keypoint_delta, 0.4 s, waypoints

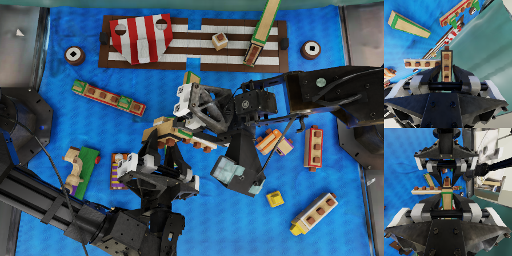R -8 462 98, -68 74 -4, -72 -65 23, 31. L -56 511 81, -4 38 92, -73 -65 23, 31. Camera 678, 0 98 20, 100 0 0

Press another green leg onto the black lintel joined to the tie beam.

R500500500478481507522521493 L503497502528513495484472510
